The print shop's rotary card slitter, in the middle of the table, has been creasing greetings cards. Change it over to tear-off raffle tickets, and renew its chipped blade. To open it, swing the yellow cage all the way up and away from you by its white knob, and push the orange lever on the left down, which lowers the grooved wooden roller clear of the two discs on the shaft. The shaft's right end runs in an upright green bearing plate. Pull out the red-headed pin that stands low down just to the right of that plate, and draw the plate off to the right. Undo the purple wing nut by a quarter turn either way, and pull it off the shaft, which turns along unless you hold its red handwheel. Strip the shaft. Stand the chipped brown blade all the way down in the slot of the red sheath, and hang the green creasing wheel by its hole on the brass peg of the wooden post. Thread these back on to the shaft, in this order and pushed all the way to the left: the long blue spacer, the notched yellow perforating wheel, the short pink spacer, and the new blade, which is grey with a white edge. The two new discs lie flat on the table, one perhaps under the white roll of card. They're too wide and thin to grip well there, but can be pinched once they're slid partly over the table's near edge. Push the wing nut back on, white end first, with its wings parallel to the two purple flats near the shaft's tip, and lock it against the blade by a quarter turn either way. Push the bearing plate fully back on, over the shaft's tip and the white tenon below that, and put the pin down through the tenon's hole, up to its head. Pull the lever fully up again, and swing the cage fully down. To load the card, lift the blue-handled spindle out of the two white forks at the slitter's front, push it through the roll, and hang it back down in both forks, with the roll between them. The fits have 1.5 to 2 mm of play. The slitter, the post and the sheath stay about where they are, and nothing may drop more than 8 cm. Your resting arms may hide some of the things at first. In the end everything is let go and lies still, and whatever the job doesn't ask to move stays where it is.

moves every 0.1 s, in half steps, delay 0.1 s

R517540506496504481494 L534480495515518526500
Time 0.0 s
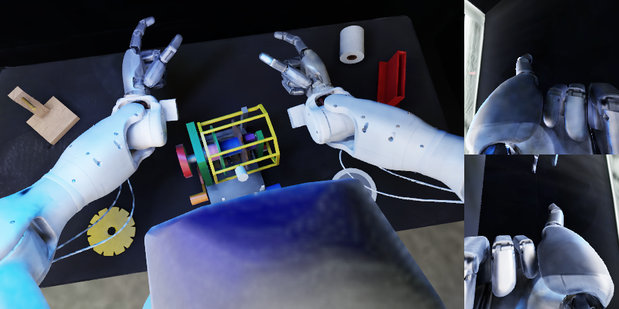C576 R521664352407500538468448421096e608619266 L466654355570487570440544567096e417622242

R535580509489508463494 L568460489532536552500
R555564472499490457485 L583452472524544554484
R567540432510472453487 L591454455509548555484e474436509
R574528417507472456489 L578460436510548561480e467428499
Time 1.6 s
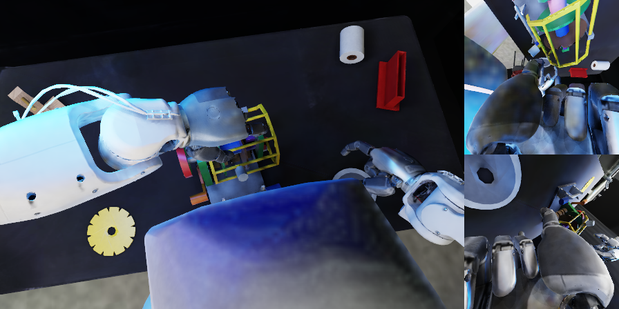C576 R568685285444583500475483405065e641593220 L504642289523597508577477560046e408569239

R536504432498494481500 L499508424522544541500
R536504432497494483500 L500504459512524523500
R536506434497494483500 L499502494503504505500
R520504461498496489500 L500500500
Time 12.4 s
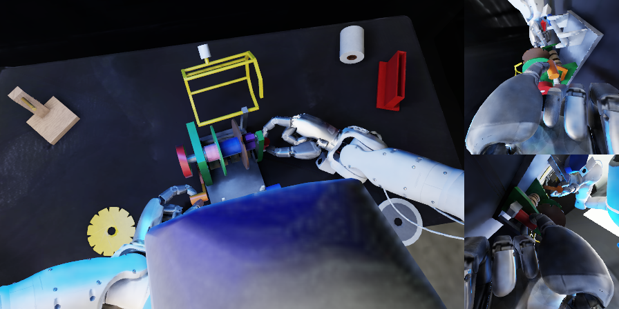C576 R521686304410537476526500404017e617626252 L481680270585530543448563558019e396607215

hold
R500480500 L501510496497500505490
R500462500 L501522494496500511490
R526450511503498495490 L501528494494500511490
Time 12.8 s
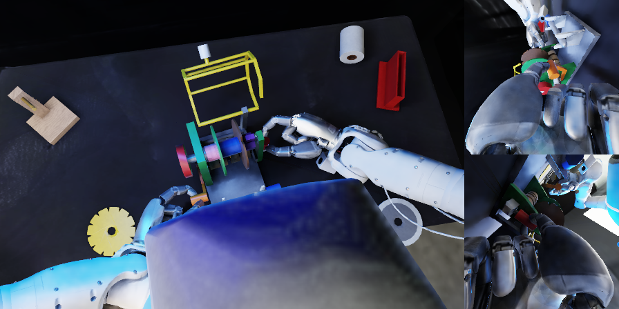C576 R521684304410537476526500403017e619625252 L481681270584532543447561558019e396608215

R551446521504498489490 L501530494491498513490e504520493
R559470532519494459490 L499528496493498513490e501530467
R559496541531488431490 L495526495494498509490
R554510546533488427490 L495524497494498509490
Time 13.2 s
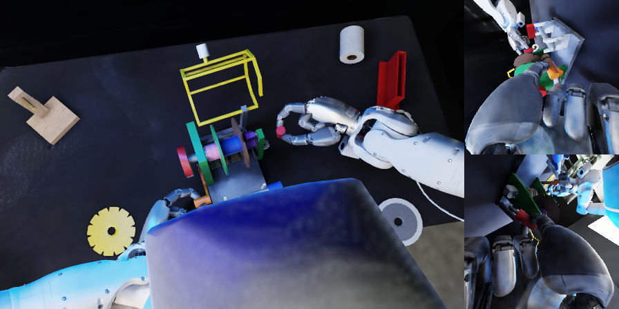C576 R531676309423560477531503405017e626614251 L483686269582540541442559556019e397612213

R548524543533488427490 L495522497494498509490
R543536539534488425490 L493514496495496505490
R539544539535486428490 L492508498
R535546538537486428490 L492508498
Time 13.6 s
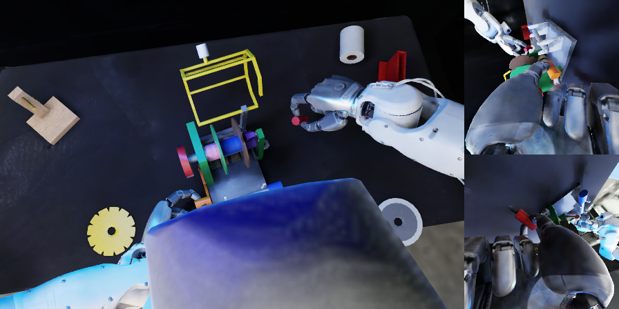C576 R542684319472596493543506410017e626607255 L483689269580544540440558555019e397615210

R534548535537488428490 L494506501
R527550528533490439490 L494506501
R522554523529490449490 L492506498
R512544513514494472490 L492506498e499504484
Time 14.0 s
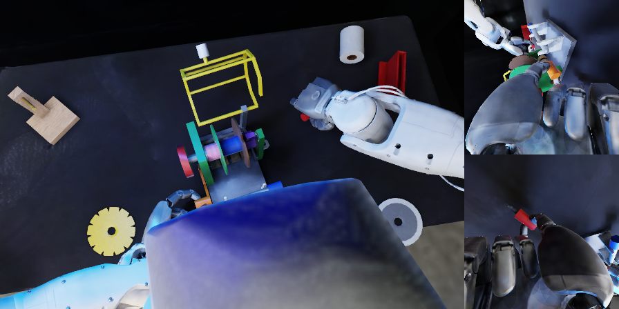C576 R550695326522596519553505416017e619608262 L483689269580545540440558555019e397616210

R500534502501498494490 L494506501e500506482
R500518500 L492506498
R498504498 L492506498
L494506501
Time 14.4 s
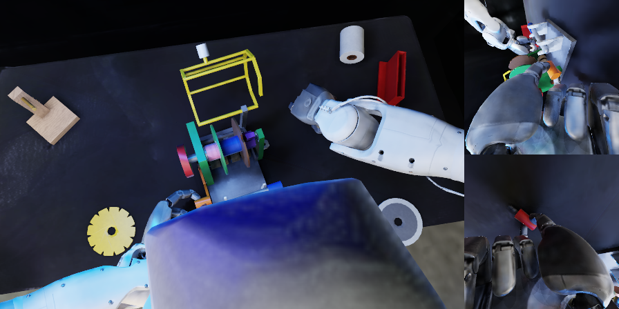C576 R551701327529593523555503417017e616611264 L483689269580545540440558555019e397616208

L494504501
L492504500
L492506498
L494506499
L494504501
L492504500
L492506500
L494506501
L494504499
L492504498
R500500500500500500523 L492504500500498500525
R500500500500500500523 L494506501500498500525
R500500500500500500514 L496504501498498502515
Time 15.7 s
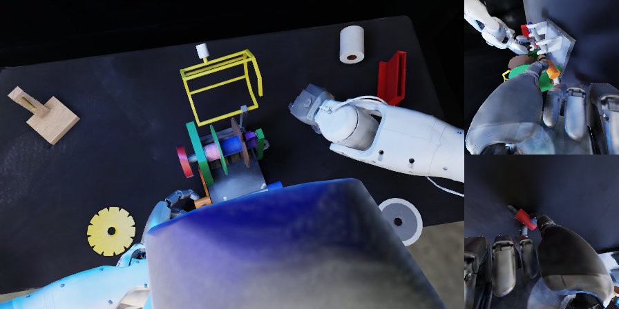C576 R551701327529593523555503417025e616611264 L482690269579545541439558554029e397616207

hold
hold
hold
hold
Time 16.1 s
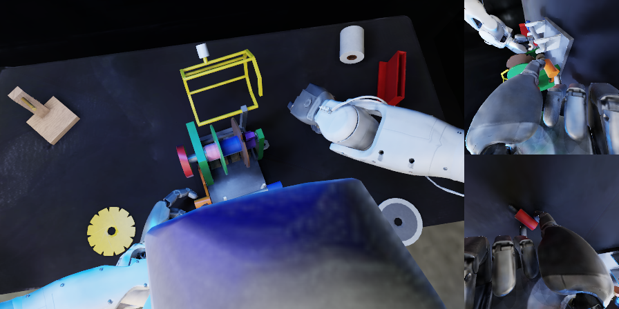C576 R551701327529593523555503417033e616610264 L482690269579546541439558553038e397615207

R484468487496502511500 L461480490498500498506
R467436473489504522500 L422460482497500495506
R459446469477508544500 L397452505491496492505
R456466465464510564500 L390448529487494485500
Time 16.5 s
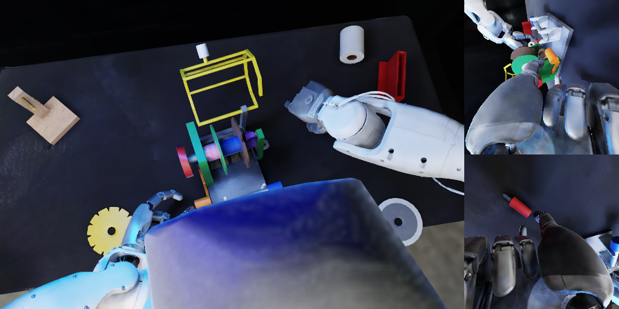C576 R545693323515598516552506415033e619609262 L471684267581544540441562552043e394606200

R457474463464510568514 L426446540473492474520
R454474464466512568514 L462448547458492465519
R455474462464512568517 L501460545456492466529
R455474462464510568512 L526474540455492470522
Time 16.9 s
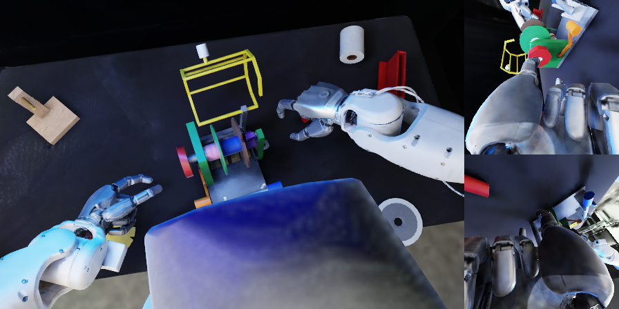C576 R534686315463592489542506409048e624610256 L458673276587535535454584530068e392594193

R455474462463510570508 L542482543442496472516
R453474460464512568500 L549486551431498476509
R474486476480506537500 L535488530462500486500
R495500495496500507500 L511492508495500497500
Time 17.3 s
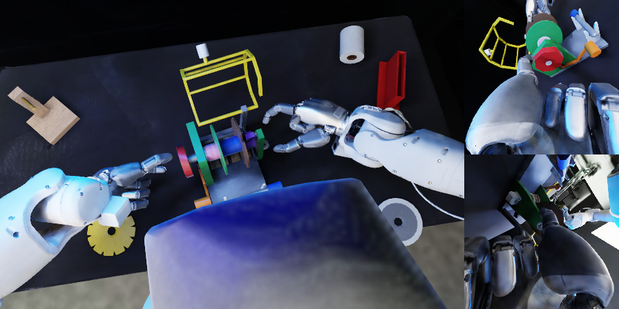C576 R525680307423559474533500405059e623617253 L466670285592530525471595490089e392599204

hold
hold
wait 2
R479514494 L529510506
R458528485 L557520512
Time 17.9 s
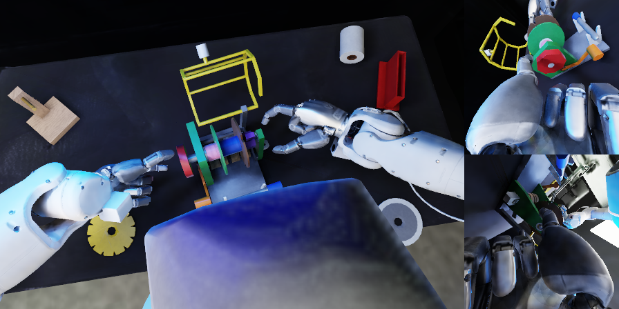C576 R524680306422557474532500405059e623618253 L467670286592530525472595488090e393600206

R466522487 L547516510
R481514492 L527508506
R493508496498500500460 L512504502500500502467
R498502500498500500460 L504502501500502502467e500492510
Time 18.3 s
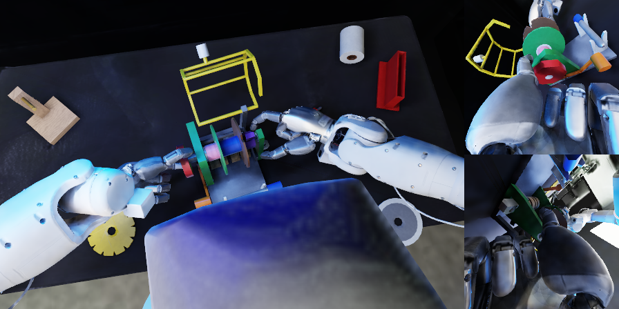C576 R518684304422557473533500405050e620621254 L475673288592530525472595488080e394604212

R500500500500500498463 L500500500500502500489e500490508
R502500500500500498463 L500500500500500500493
R502502500500500500463 L500502500500500500493
L500502500500500500493
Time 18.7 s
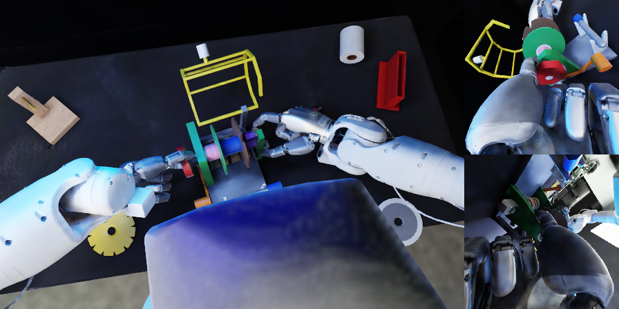C576 R518684304422557473533500405041e619621255 L476673288592531524471595488069e394603213

hold
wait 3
R513500505
R527498510
R542498515
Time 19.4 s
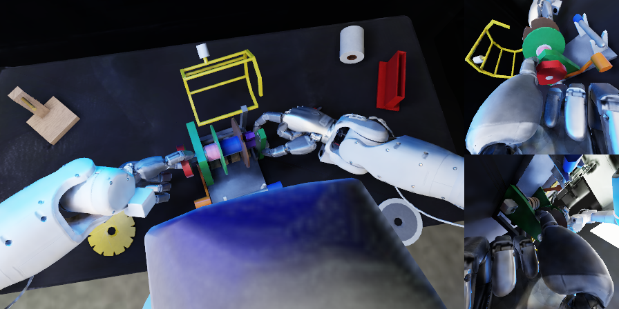C576 R519684305422557473533500405041e620621254 L476673288592531524472595488069e394603213

R552500517
R549492541501502496490
R544484566502504492490
R521474586500506490490
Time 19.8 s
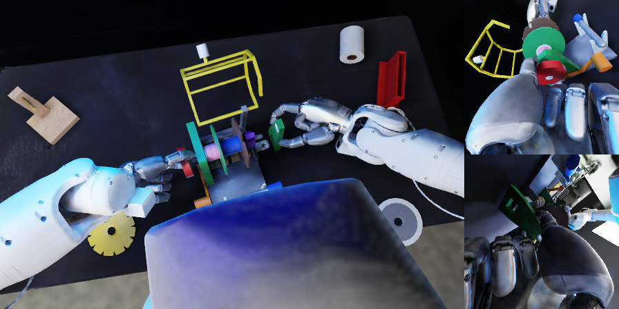C576 R530684312424559474531499405041e621618254 L476673288592531524472595488069e394603213

R502468598496508489490
R481484592498514502490
R467502581502520513490
R472520559503516513490
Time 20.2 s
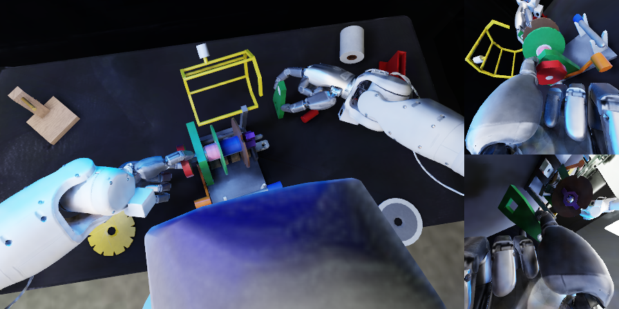C576 R530680333423561481521497402041e615619261 L476673288592531524472595488069e394603213

R481530545504514509490
R489532522501508504490
R495526503
R498512500
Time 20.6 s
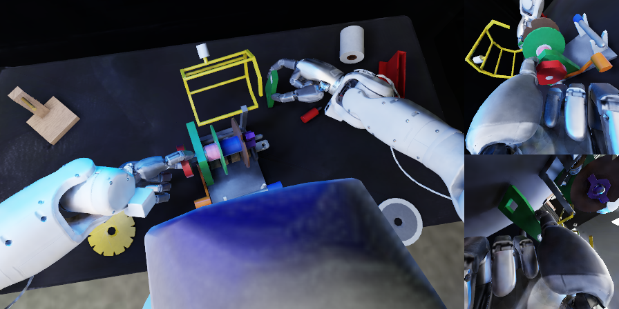C576 R527687341419558489513500401041e607625264 L476673288592531524472595488069e394603213

hold
hold
hold
R498500498500498500525
R498500498500498500525
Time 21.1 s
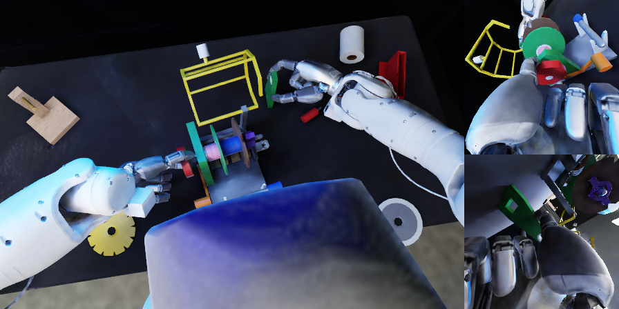C576 R527687341419557489513500401041e606626264 L476673288592531524472595488069e394603213

R500500500500500500518
hold
hold
hold
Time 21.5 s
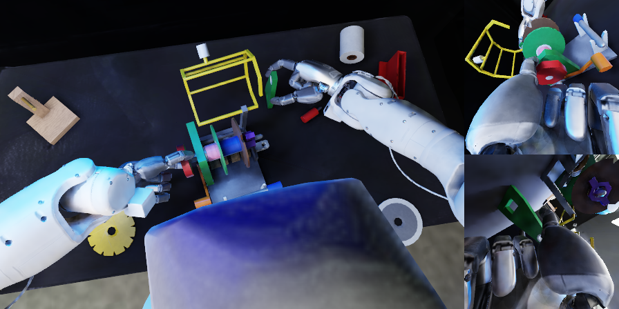C576 R527688341419557489514500401059e607625263 L476673288592531524472595488069e394603213

hold
R537480491495502503500
R573458480491506506500
R571458443488510508500
R552462406488510510500
R517460395498504510500
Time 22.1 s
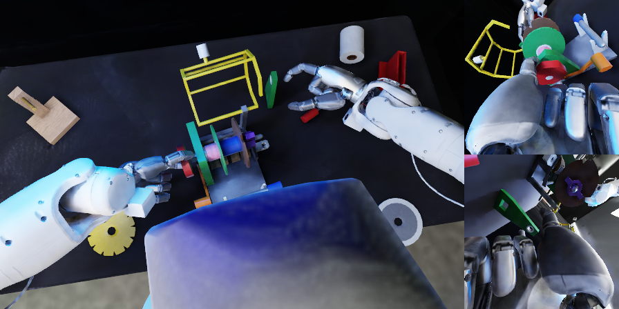C576 R538679331415551489509493401059e619620255 L476673288592531524472595488069e394603213

R485454395511498508500
R451468408511494517495
R431484427505494526495
R421500445498492530500
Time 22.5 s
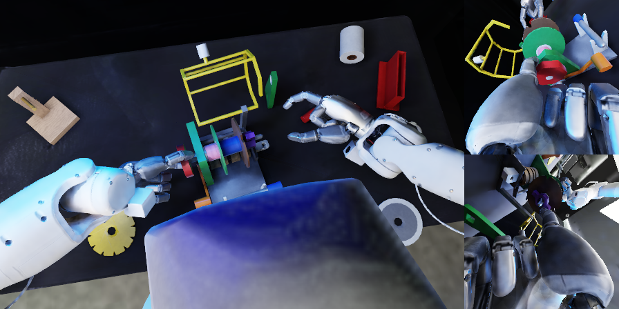C576 R532671310410542490511500401058e628616246 L476673288592531524472595488069e394603213

R426512464492492531500
R457508483494496517500
R489502496
hold
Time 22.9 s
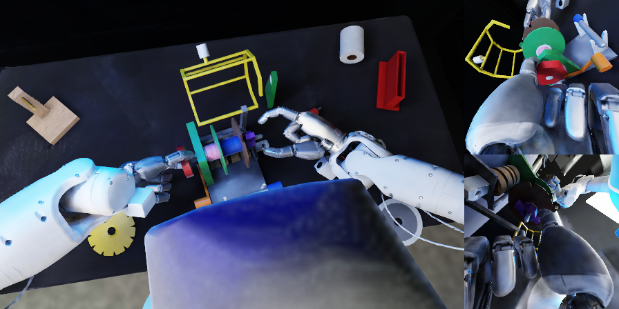C576 R520672303405526485516498401057e623624248 L476673288592531524472595488069e394603213

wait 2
R476506497
R451510492
R459508492502500502500
R476506497
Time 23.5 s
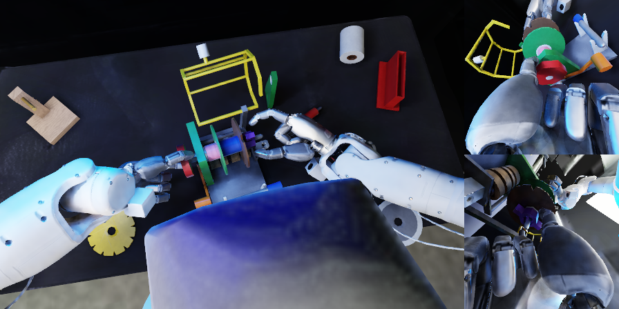C576 R514673303405526485515499401057e620626249 L476673288592531524472595488069e394603213

R490504498500500500460
R496500499500500498460
R500500500500500498470
R500500500500500500470
